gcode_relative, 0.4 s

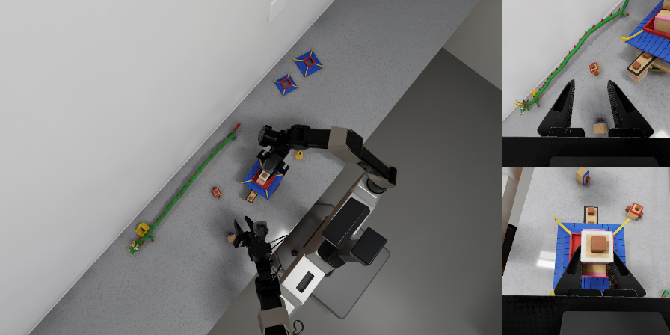R 365 -12 164, -11 75 -65, 99 14 -1, 31. L 317 176 212, 86 -26 -43, -47 -74 -49, 45. Camera 294 142 1303, 11 -12 -99, -75 -67 0

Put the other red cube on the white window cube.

T1 G91 G1 X0.7 Y0.9 Z3.0 A0.6 B-0.4 C0.1 S22.8
T2 G91 G1 X17.5 Y-1.1 Z-20.1 A-2.6 B3.2 C1.5 S55.3
